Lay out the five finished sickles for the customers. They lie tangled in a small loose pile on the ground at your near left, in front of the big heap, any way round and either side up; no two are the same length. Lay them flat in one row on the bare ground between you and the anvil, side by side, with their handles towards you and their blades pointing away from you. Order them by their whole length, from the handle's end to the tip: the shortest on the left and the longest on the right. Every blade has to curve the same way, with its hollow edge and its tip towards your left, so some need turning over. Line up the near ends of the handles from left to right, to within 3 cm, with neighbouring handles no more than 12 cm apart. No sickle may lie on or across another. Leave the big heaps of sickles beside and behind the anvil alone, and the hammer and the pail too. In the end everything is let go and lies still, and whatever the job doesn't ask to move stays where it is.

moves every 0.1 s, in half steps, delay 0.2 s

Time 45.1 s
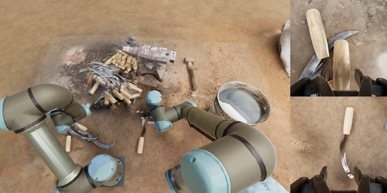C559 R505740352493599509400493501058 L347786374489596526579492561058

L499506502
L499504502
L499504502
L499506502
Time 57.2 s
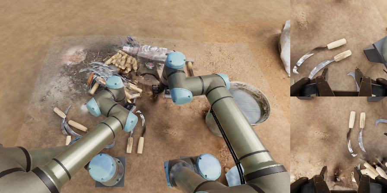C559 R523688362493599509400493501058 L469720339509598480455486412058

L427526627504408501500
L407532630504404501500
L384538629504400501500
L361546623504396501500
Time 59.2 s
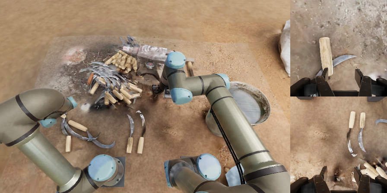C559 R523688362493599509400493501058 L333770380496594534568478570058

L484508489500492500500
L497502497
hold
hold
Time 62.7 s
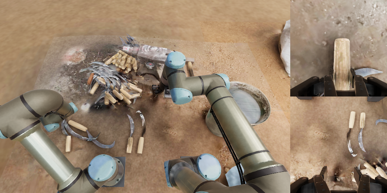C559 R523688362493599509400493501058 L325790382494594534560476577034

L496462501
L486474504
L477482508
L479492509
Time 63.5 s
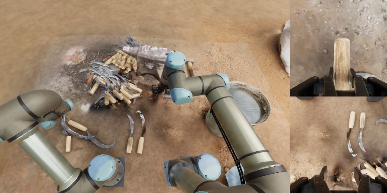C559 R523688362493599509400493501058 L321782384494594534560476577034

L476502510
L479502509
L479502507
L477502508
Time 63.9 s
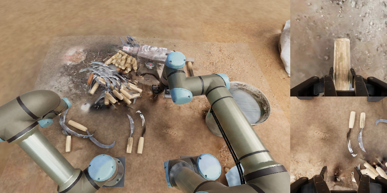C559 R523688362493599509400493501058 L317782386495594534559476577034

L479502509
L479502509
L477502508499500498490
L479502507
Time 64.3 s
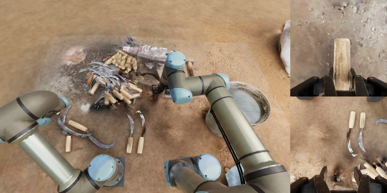C559 R523688362493599509400493501058 L313782387495594534559476577034

L479502507
L477502508
L479500509
L479502509
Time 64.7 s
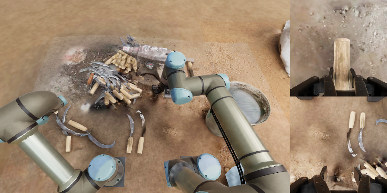C559 R523688362493599509400493501058 L309782389496594533559476577034

L476502510
L479502509
L484508504499500498490
L486516504
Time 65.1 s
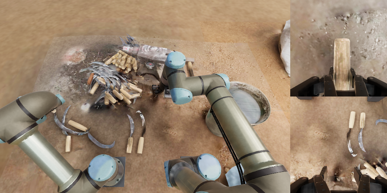C559 R523688362493599509400493501058 L305782391496594533559475577034

L489524503
L496528501
L498520499
L498510499
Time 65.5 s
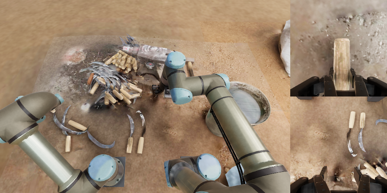C559 R523688362493599509400493501058 L303785392496594533559475577034

L498502499500500500518
L501502498500498500518
L501502498500498500518
L501502498500500500511
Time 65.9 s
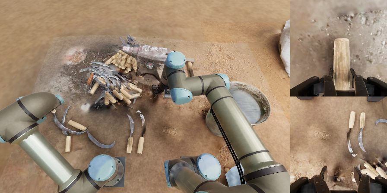C559 R523688362493599509400493501058 L303787392496594533559475577038

hold
hold
hold
hold
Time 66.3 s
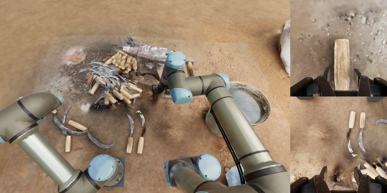C559 R523688362493599509400493501058 L303787392496594533559475577052

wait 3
L500476492
L503452482
L517430461497504503506
L529428448492510506506
L542426431487516509506
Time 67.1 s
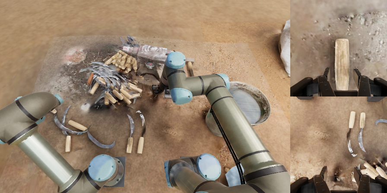C559 R523688362493599509400493501058 L303782389497594533559476577052

L548426424485520508500
L554424418485522510500
L554424418485522510500
L549434431487520511500
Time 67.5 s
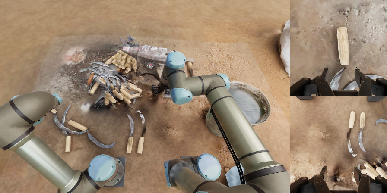C559 R523688362493599509400493501058 L312768374495597525569486571058

L542444441490516507500
L523468469495510505500
L510484488
hold
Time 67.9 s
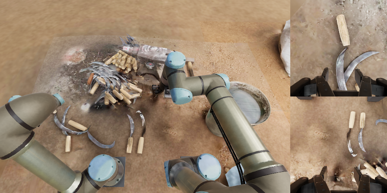C559 R523688362493599509400493501058 L319759364492598519576494565058

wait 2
L499510502
L499522502
L499532502
L501522502
L501524502
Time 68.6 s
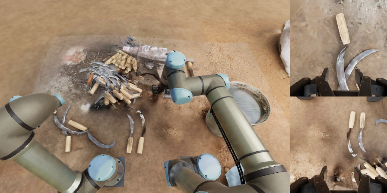C559 R523688362493599509400493501058 L320760364492598519577494564058

L501528502
L501536502
L502522501
L502522501
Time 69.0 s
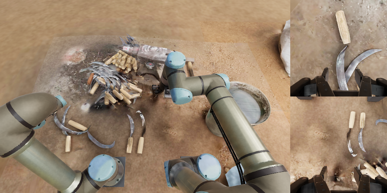C559 R523688362493599509400493501058 L320764364492598519577494564058

L499526502
L499536502
L499524502
L501522502500498500500
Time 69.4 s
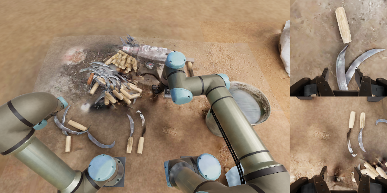C559 R523688362493599509400493501058 L320769364492598518577494564058

L501524504
L501534504
L499524502
L499522502
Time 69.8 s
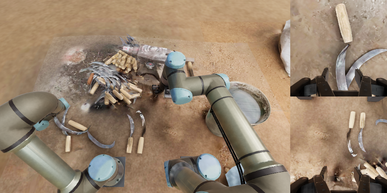C559 R523688362493599509400493501058 L320773365492598518576494564058

L499524502
L499534504
L499522502
L499522504
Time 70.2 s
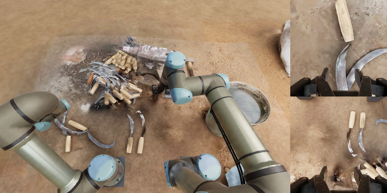C559 R523688362493599509400493501058 L320778365492598518576494564058

L499526502
L501532504
L499530504
L498528506
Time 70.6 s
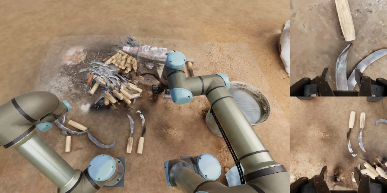C559 R523688362493599509400493501058 L320782366492598518576494564058

L499528504
L499528504
L498528506
L496528505
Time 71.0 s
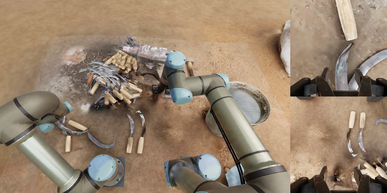C559 R523688362493599509400493501058 L319787367492598518576494564058

L499518504
L499508502
L500502500501498498460
L500502500501498498460
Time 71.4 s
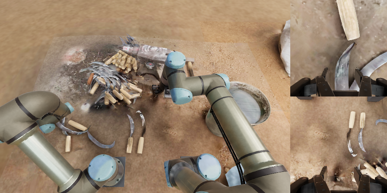C559 R523688362493599509400493501058 L319791367492598518576494564058

L500502500500498500460
L501502498500500500460
L501502498500500500471
L502502501501500498471
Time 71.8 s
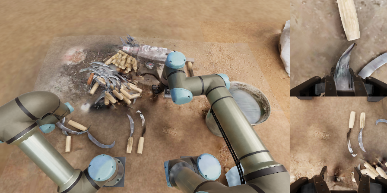C559 R523688362493599509400493501058 L319791367492598519576494565030

L500502500500500500471
hold
hold
hold
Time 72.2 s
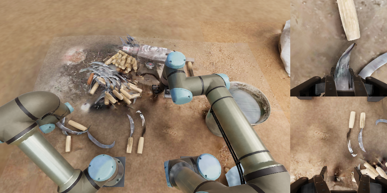C559 R523688362493599509400493501058 L319791367492598519576494565029

hold
R503480503 L502474499
R507458504 L502448499
R510436507 L519418499500510500490
R510434507 L531412500500518500490
R512426508 L558404500500532500490
R514422508 L573402498500540500490
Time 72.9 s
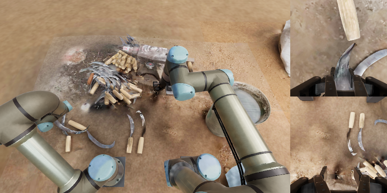C559 R525680363493599509400493501058 L321782367493598518578494562029

R514416508 L584398497502546501490
R514418508 L584398497502544501490
R514418508 L584398497502544501490
R514420510 L584398497500546500490
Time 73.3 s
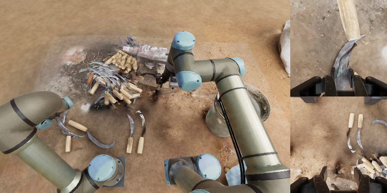C559 R527665365493599510400493501058 L334765366498598520591494541029

R514420510 L582398496500546500490
R514420510 L584398497500546500490
R516418509 L585398495502544501490
R514418508 L585398495502544501490
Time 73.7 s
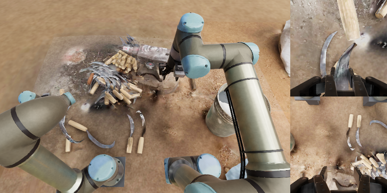C559 R530650366493599510400493501058 L350747365504598519599493513029

R514418508 L583398494502544501490
R514420510 L585398495500546500490
R516420511 L585398495500546500490
R514420510 L584398497502546501490
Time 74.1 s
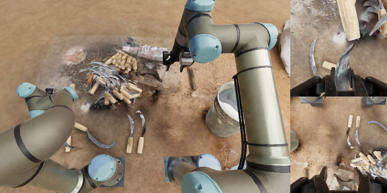C559 R533633368493599510400493501058 L367726363510598517598493481029

R514418508 L582398496502544501490
R514418508 L584398497502544501490
R514420508 L584398497502544501490
R514420510 L585400495502546501490
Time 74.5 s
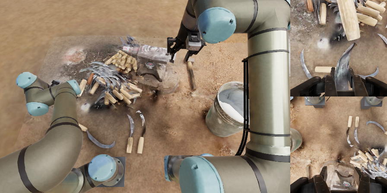C559 R535620370493599510400493501058 L381710363514598514590493457029

R512428510515500498500 L572412495500540500490
R511436512531500494500 L561424497500534500490
R507464504526500495500 L534456499502518501490
R502484501511500499500 L515480500502508501490
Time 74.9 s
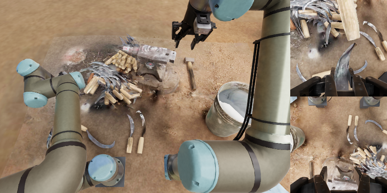C559 R538606372494599515400494501058 L395693361518598510575493435029

hold
hold
hold
hold
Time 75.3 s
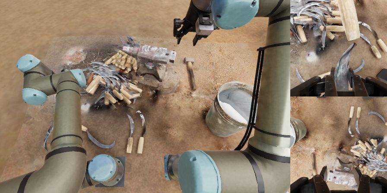C559 R538602372495597523400495500058 L398690361518598509572493430029

L505500505500502500490
L519508522499512502490
L539518544501526502490
L563530570501542504490
L588540585501554504490
L617552600501566504490
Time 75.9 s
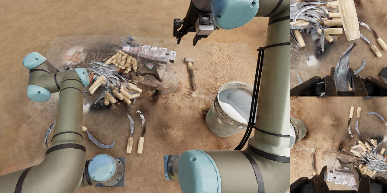C559 R538602372495597523400495500058 L403692367518598507564494423029

L645562604501578504490
L674572603501586504490
L702582593500594506490
L730592578501598504490
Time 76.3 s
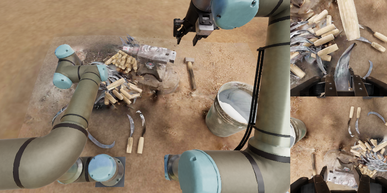C559 R538602372495597523400495500058 L430703387516599499518496402029

L751600554501604504490
L765608527501606504490
L773614496501608504490
L776618466501608504490
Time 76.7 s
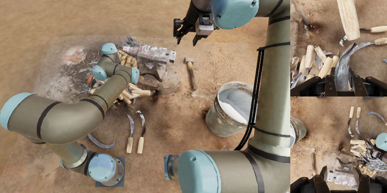C559 R538602372495597523400495500058 L468718398511599492463496407029

L768620435499606504490
L755620408499602504490
L734616385499598502490
L707612372499592502490
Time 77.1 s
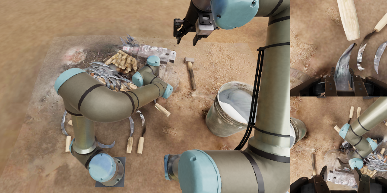C559 R538602372495597523400495500058 L518740391501599487412495452029

L678604363499584502490
L648596365499574504490
L621582374499564502490
L591568393499552502490
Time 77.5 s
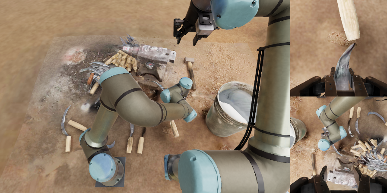C559 R538602372495597523400495500058 L556760367493599489401494508029

L562550420499538502490
L535532452499524502490
L516514480500510500490
L504504495
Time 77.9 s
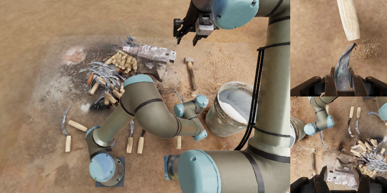C559 R538602372495597523400495500058 L572772349488599491408493539029

hold
hold
hold
hold
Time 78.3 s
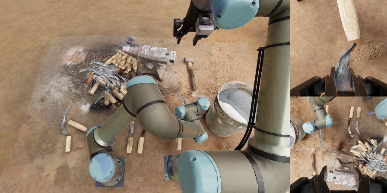C559 R538602372495597523400495500058 L573773347488599492409493541029

L500512500
L500522500
L498530499
L498530499
L498530499498500499490
L500530500
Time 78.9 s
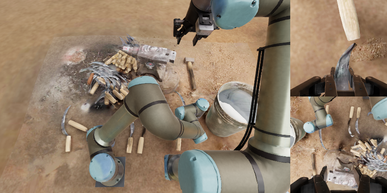C559 R538602372495597523400495500058 L573776347488599492409493541029

L500530500
L499530502
L499528502499500498490
L499528502
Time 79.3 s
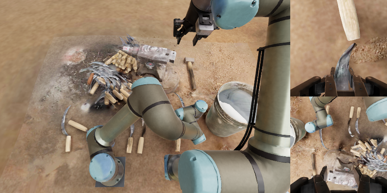C559 R538602372495597523400495500058 L573782347488599491409493541029

L498530499
L498532499
L498520499
L500508500
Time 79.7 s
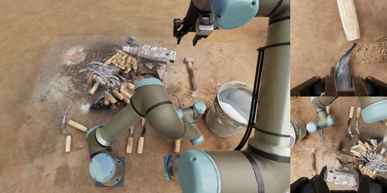C559 R538602372495597523400495500058 L573787347490599490409494541029

L502500501498500499517
L500500500498500499517
L499500502498500499517
L498500501500500500510
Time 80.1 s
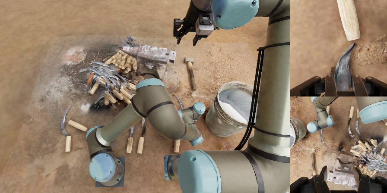C559 R538602372495597523400495500058 L573789347490599490409495541033

hold
hold
hold
hold
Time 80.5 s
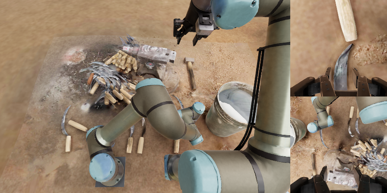C559 R538602372495597523400495500058 L573789347490599490409495541046

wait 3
L500474500
L500450500
L485428500500500500512
L469428500500500500512
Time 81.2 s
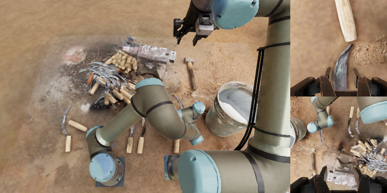C559 R538602372495597523400495500058 L573786347490599490409495541046

L435426500500498500511
L415428501
L400428501
L400428501
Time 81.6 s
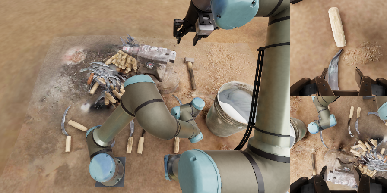C559 R538602372495597523400495500058 L565773347490599490409495541058

L400426501
L400426501
L401426499
L401428499
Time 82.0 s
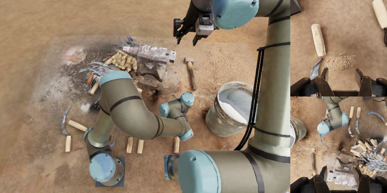C559 R538602372495597523400495500058 L547760346490599490409495541058

L401428499
L400428501
L398428500
L398428500
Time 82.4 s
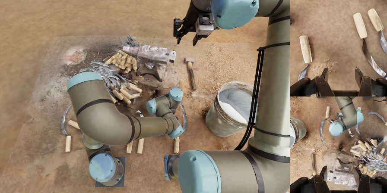C559 R538602372495597523400495500058 L529746346490599490409495541058

L401428499
L401428499
L401428499
L401428499
